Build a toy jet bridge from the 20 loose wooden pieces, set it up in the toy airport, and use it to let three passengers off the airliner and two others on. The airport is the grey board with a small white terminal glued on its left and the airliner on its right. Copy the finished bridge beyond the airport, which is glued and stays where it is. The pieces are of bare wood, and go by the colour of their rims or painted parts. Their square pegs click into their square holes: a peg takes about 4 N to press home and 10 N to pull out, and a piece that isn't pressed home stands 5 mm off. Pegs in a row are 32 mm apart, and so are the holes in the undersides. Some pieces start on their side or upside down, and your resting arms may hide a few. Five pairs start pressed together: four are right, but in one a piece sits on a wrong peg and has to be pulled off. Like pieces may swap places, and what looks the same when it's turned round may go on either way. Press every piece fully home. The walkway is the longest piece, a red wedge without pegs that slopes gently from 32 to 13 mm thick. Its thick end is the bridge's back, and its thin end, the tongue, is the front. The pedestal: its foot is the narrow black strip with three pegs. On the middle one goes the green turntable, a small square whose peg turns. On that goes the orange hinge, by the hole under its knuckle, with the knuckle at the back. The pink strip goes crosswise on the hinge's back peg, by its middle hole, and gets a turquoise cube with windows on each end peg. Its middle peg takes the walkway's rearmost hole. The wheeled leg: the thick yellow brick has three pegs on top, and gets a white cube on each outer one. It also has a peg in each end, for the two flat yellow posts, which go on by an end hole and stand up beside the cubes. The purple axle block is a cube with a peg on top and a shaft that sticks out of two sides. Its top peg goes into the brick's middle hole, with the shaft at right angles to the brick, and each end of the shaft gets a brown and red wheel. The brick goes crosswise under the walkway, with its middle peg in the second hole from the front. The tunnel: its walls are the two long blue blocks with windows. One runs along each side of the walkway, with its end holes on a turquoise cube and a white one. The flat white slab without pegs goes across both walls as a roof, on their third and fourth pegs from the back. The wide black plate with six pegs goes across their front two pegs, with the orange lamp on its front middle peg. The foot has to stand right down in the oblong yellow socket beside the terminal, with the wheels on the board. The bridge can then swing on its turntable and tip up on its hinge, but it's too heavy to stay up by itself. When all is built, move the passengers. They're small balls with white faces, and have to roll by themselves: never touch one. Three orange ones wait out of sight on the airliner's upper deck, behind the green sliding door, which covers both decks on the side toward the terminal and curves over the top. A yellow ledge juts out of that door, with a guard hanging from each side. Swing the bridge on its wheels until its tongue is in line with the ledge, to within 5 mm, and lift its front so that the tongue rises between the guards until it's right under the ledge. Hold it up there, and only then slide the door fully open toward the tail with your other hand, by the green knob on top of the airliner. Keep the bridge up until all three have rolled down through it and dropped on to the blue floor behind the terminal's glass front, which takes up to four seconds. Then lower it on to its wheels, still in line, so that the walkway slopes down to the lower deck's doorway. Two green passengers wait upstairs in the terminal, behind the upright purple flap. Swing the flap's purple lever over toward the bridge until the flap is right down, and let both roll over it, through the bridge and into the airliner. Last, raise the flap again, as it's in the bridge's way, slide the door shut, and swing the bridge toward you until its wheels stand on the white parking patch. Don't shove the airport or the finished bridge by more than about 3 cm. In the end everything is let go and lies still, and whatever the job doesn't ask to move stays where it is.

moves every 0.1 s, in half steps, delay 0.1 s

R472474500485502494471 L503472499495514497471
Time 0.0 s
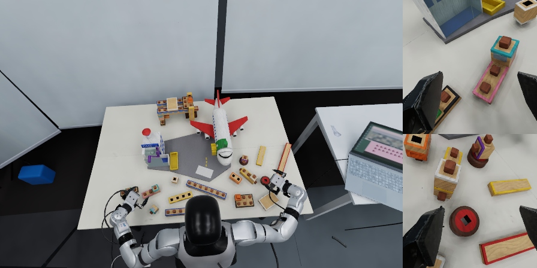C559 R577769346449557564555464575080e573739278 L412773327536548580584521450080e423746253

R444448500472506488471 L503446499491530492471
R422436502464506483482 L504430500487538490483
R414442507464508486500 L504432500487536487500
R443468501475506492500 L506460497489524491500
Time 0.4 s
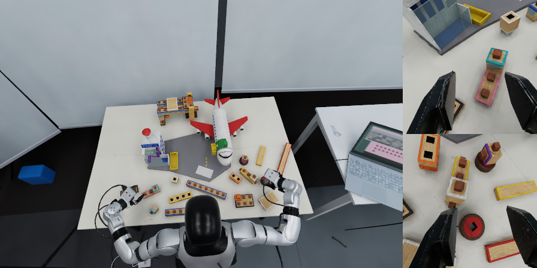C559 R568762346456571555554472579052e576731276 L413764328550551570574517435052e419741258

R446490496473508491500 L512474500485524494500
R441500498468510488500 L521482503481530496500
R428510497459510483500 L526492511476536502500e484456558
R430534489454512484500 L531516507471534506500e491464558
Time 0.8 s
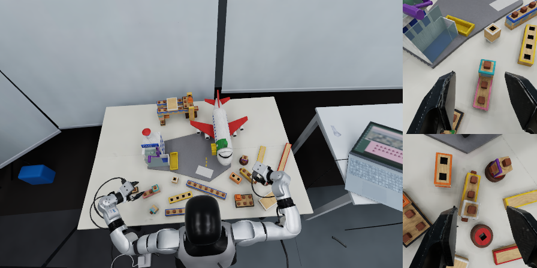C559 R557756348463582545554480582052e576723283 L416758329563554556561509422052e416736266

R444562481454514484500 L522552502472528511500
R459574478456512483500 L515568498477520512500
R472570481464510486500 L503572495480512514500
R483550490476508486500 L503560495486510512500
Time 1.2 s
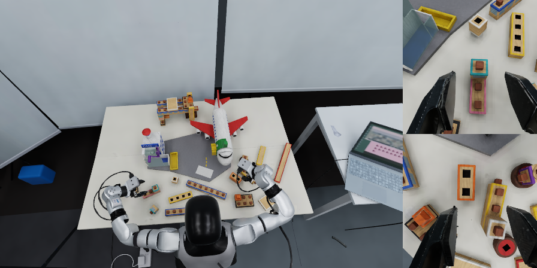C559 R544763347470592526556495583052e572721296 L420764330567564537548501412052e416734275

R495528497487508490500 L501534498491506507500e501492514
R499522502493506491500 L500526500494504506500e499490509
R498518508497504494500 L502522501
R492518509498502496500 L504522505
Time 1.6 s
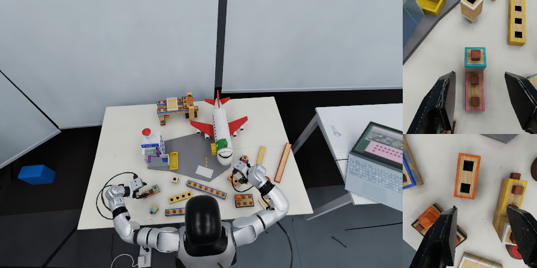C559 R542769344476595517558500582052e570724301 L420771329565569530544498410052e416734277

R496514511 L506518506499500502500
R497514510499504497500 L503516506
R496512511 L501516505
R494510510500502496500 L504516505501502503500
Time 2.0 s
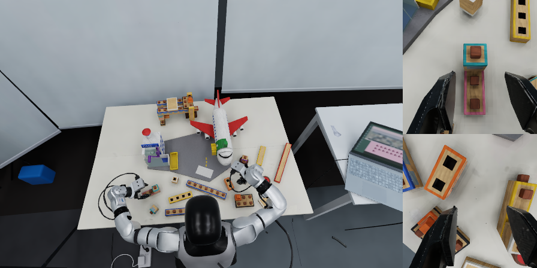C559 R541772344477596514558502581052e568725303 L421775330565570530544498410052e417735278

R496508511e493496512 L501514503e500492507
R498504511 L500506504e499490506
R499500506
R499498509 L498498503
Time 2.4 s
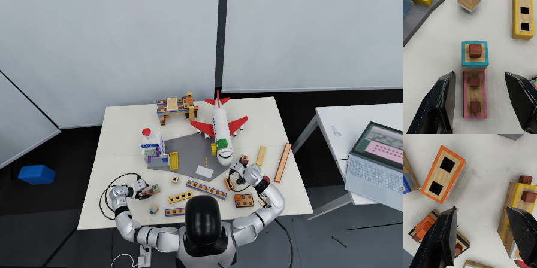C559 R540774345479597514559502581052e567726304 L421777330564571528542498409052e417735279

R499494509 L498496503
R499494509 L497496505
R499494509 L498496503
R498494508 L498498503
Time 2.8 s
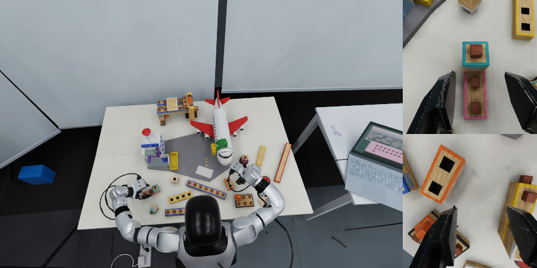C559 R540774345479597514559501581052e567725304 L421777330564571529543498410052e417735279

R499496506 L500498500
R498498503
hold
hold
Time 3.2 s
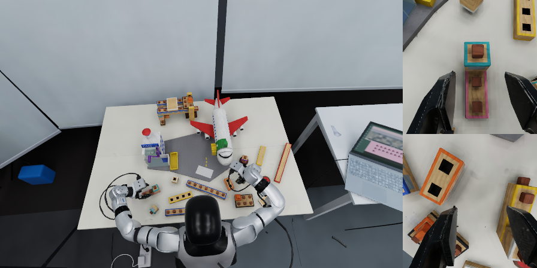C559 R540774346479597515559501581052e567726304 L421777330564571529543499410052e417735279

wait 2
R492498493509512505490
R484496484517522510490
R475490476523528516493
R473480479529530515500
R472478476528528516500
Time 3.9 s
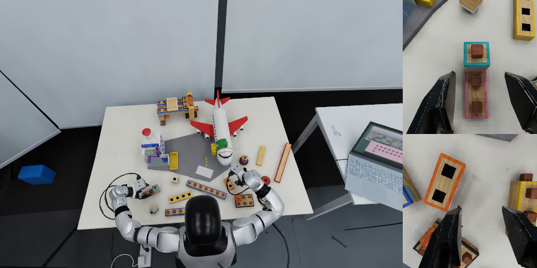C559 R539775344479594528570495571042e568733300 L421777330564571529543498410052e417734279

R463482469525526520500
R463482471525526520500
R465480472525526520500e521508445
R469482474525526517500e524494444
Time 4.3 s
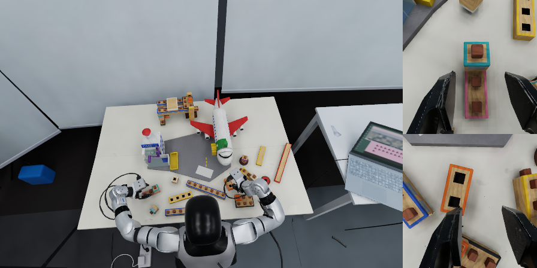C559 R535773340478586546582491556042e569739292 L421777330564571529543498410052e417734279

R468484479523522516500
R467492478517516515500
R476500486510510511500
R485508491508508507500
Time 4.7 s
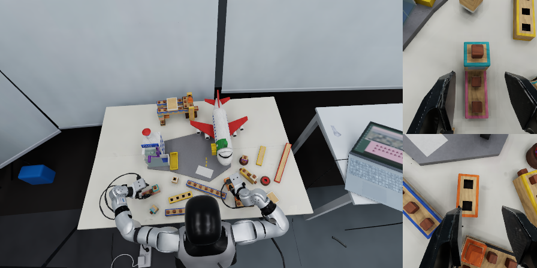C559 R531771337479577560590491543042e571740285 L421777330564571529543498410052e417734279

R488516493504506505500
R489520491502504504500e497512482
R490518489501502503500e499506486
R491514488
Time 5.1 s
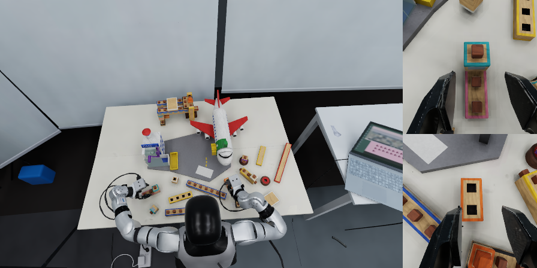C559 R530772337480574565592491538042e570743282 L421777330564571529543498410052e417734279

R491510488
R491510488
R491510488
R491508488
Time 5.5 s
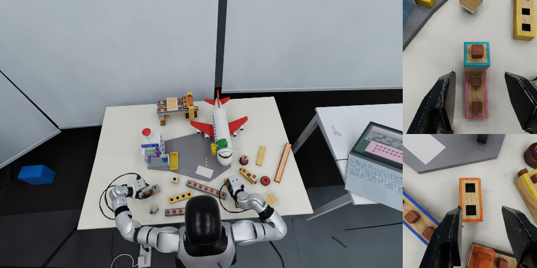C559 R530773337481573566593491536042e570744281 L421777330564571529543498410052e417734279

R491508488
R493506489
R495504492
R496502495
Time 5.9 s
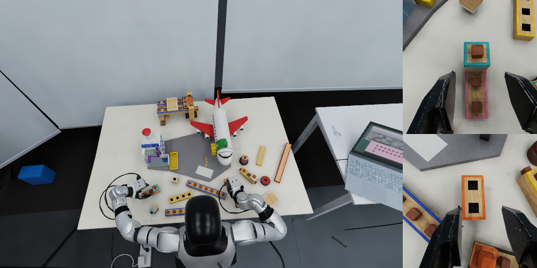C559 R529774336481574565592491537042e570744281 L421777330564571529543498410052e417734279

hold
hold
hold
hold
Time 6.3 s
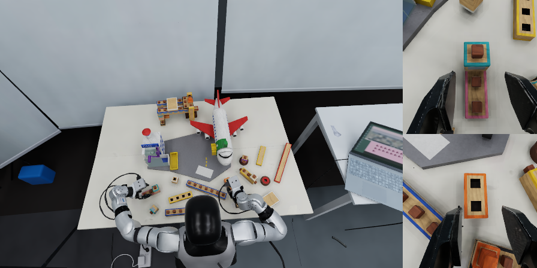C559 R529774336480574564592492538042e570744281 L421777330564571529543498410052e417735279

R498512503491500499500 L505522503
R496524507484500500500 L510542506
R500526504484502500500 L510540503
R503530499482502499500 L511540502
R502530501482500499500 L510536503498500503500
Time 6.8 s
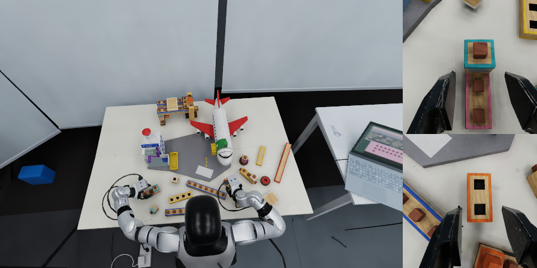C559 R527776337479578559592495539042e569744285 L423781331564570530543499410052e418737281

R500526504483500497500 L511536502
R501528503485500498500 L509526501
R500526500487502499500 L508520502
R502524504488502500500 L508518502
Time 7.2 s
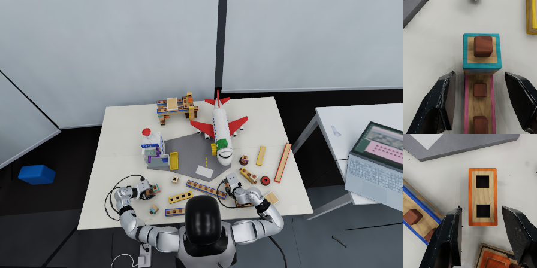C559 R527780337479583552592498539042e568744288 L424786332563571530544499410052e420739282

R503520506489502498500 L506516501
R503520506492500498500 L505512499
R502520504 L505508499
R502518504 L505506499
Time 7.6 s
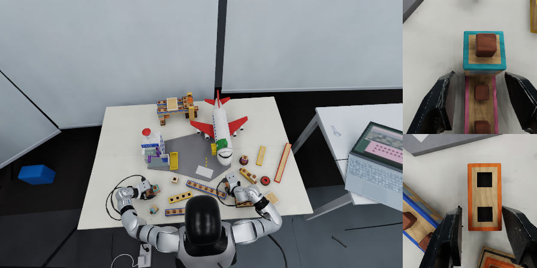C559 R527784338479586547592501539042e567745290 L424787332563571531544499410052e420740283

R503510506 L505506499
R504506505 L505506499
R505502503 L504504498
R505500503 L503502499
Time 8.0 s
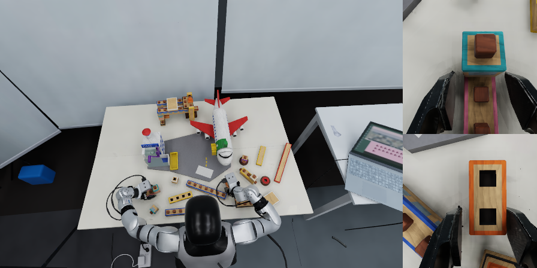C559 R527786338479586547592501539042e566746290 L424788332563571530544499410052e420740283

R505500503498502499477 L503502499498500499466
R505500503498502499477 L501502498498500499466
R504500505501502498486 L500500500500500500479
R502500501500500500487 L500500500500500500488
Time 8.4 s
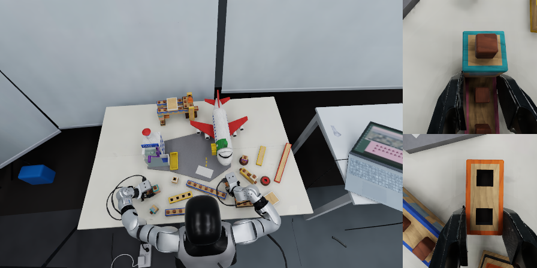C559 R527786338480586547592500539032e566746290 L425788332563572530544499410031e420740282

R502500501500500500487 L500500500500500500488
R500500500500500500487 L500500500500500500488
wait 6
R500482500511500502490 L503470499502502501490
R499464502521500501490 L505438499502504501490
R502446501526498506490 L520436502513514505490
R505436503526498511490 L536454510525524508490
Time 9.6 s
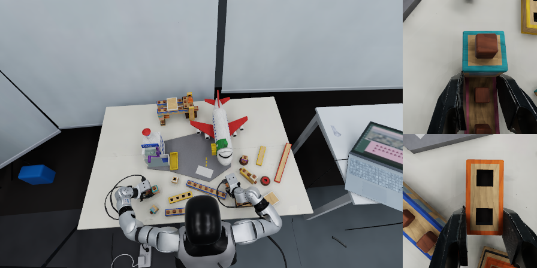C559 R527783337479584551592499539032e567745287 L424783331562573528542499409031e418738279

R515440495510496522490 L543476507531530511490
R517444491495492532490 L541478506533532515490
R534442497485486537490 L536478505532532517490
R546438504481482535490 L536480505532532517490
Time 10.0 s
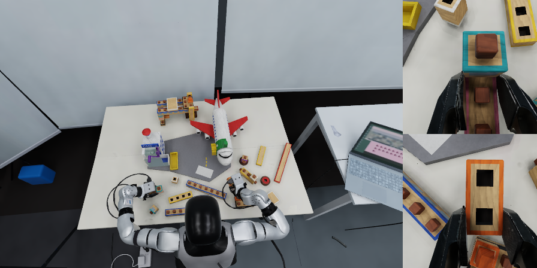C559 R531775336468579552590509542032e572740282 L431780331563573528525514404031e416735276

R539452509488488523490 L523482504523522512490
R525462508487494522490 L524484503523522512490
R510466503482494531490 L526482504525524513490
R506464501477498535490e508458514 L535482504530530516490
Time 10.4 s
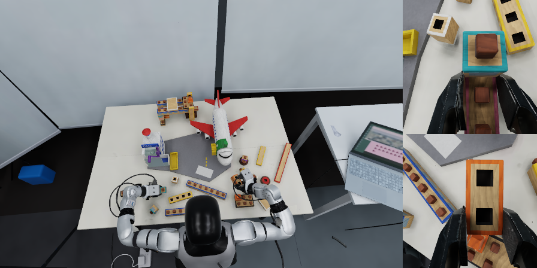C559 R535767336450577541583529547032e575733282 L436779330562574528509528405031e416734274

R499468497474502536490e506462513 L536482503532532517490
R486472492473502538490 L537482501532532517490
R478476489471502541490 L537482501532532517490
R479478485470500538490 L537480504532532517490
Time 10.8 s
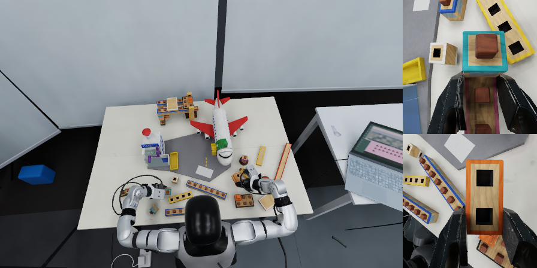C559 R535762336436570530575551541032e576728284 L443777330560575529489544411031e415734273

R477478484470498538490 L537482504532532517490
R473480482472496539490 L536482503530532516490
R470482480474494540490e498492511 L536482503532532517490
R464486474477490540490e498498508 L538482502532532517490
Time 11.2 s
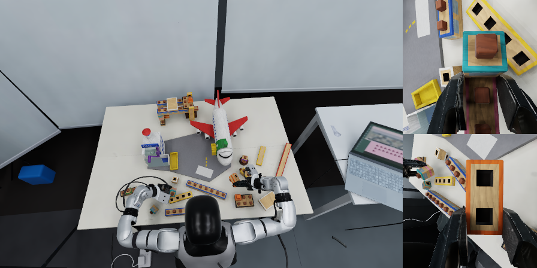C559 R531759333421559519561572532032e575728288 L449776330559575530468555423031e415733273

R462486473481488540490 L540480503532534517490
R456486481482486543490 L540480503530534516490
R454492487481486540490 L540482503531534514490
R451496497479488536490 L541484501531532514490
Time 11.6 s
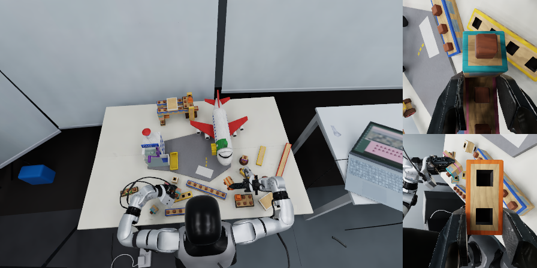C559 R523757329408539506539588527032e573730290 L455774330557576531448562441031e416734274

R451500501476490537490 L541484501531532514490
R448500513472492535490e467522548 L540482503531532514490
R447504522471492534490e461518554 L540482503531532514490
R447506527469494533490 L539482500531532514490
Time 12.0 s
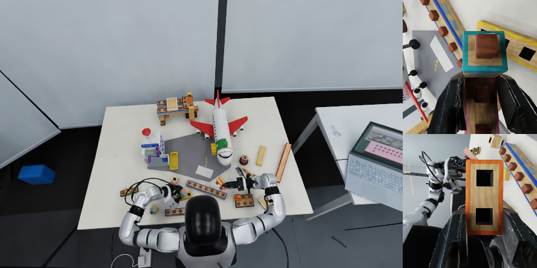C559 R514756330402518495517597516032e568736297 L462772329556576532433565464031e416735275

R444510527468494534490 L540484498530534516490
R468508518479498520490 L540484498530534516490
R489506510489500507490 L540486498530532516490
R503500502 L541490497529532515490
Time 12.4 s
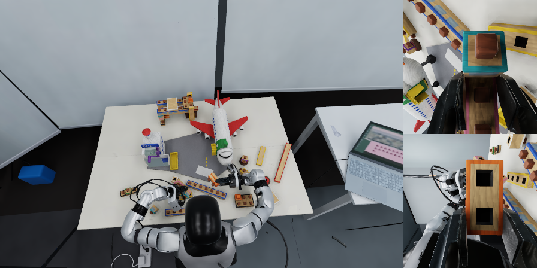C559 R505757334400500491500600502032e560739305 L468770329556575535422562490031e418737278

Re504484505 L541488497529532515490
R499496502e506484506 L541488497529534515490
R498492503 L540490496528534516490
R496494502 L540490496528534516490
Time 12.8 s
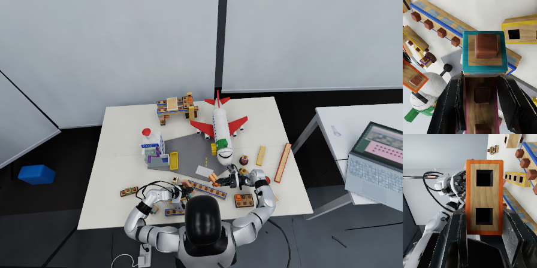C559 R506757334400501491501600501032e561738306 L475768329556574536418554515031e420739282

R501496503 L540492496528532516490
R501496503 L538492495528532516490
L540492496528532516490
L539492497528532516490
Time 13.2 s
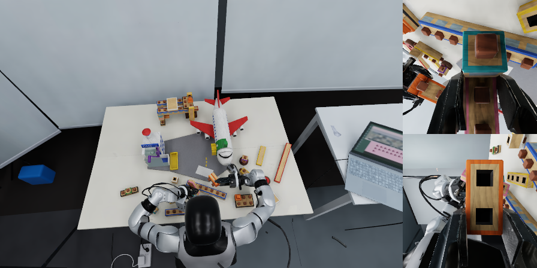C559 R506757334400500491500600501032e561737306 L482766329556574538418542540031e422740287

L539492497528532516490
L537492496528532516490
L538492495528532516490
L535492495526530515490
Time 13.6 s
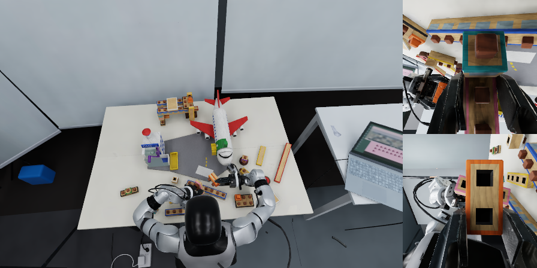C559 R506757334400500491500600501032e561737306 L489765329557573539425526561031e426740293

L533494496522526513490
L526494499519522511490
L517496499512514507490
L514496499510512503490
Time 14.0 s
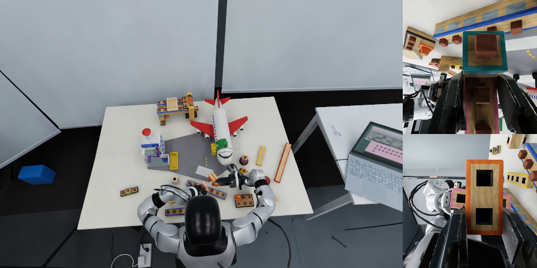C559 R506757334400500491500600501032e561737306 L494764328557572539433513574031e430740298

L514496499510512503490
L521492501513514505490
L521492501515514506490
L519494500511512504490
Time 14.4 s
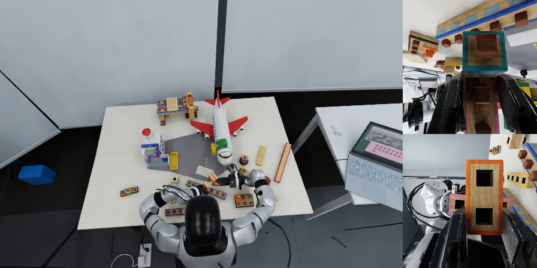C559 R506757334400500491500600501032e561737306 L496763328558572539439506579031e431740300

L509496501508508502490
L506496501
L504496500
L503494502
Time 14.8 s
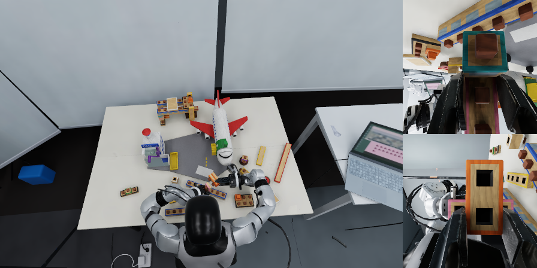C559 R506757334400500491500600501032e561737306 L497763328558572539442502581031e433740301

L504494500
L504494500
L503496502
L503496502
L502496501
hold
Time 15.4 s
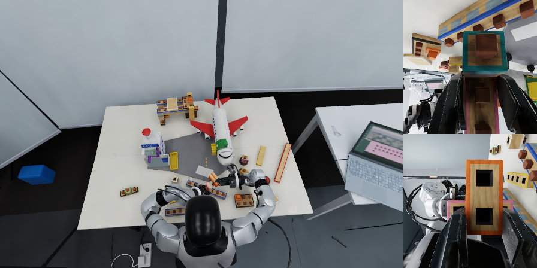C559 R506757334400500491500600501032e561737306 L498763328558571539443502582031e433740301

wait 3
R501500498
R501502498503502499490
R502502497504504500490
R501502494504504500490
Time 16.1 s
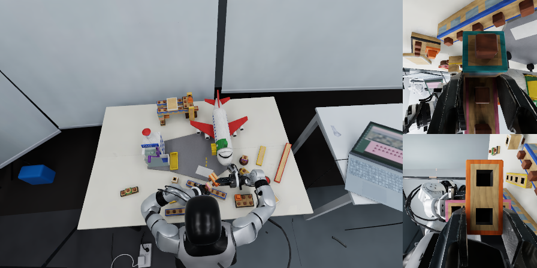C559 R506757334400500492500600501032e561737306 L498762328558571540442501582031e433740301

R494498494
R490496494
R486496492
R485496491
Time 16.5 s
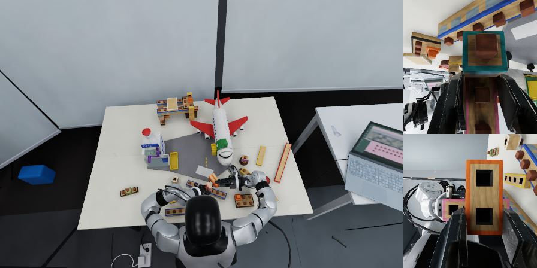C559 R505758333400501494501600503032e562738304 L498762328558571540442502582031e433740301

R486496492
R490496494
R491498495
R491498495
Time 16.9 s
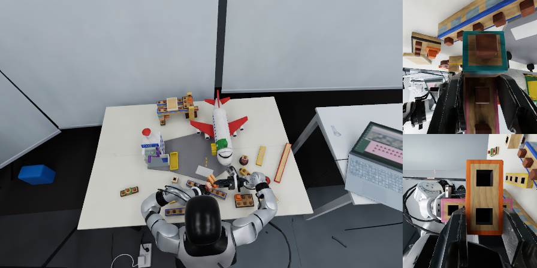C559 R504758332400501494501600503032e563739303 L498762328558571540442502582031e433740301

R491498495
R490498494
R491498495e495516492
R493496496e496514495
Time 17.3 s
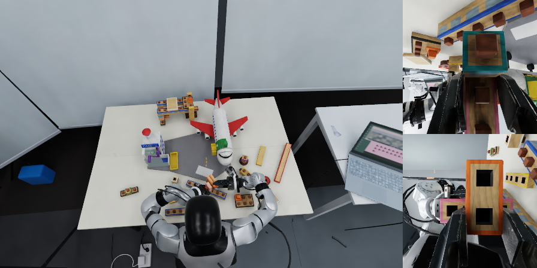C559 R503758332400501494501600503032e563739302 L498762328558571540442502582031e433740301

R498496496
hold
R498502496
R498502496
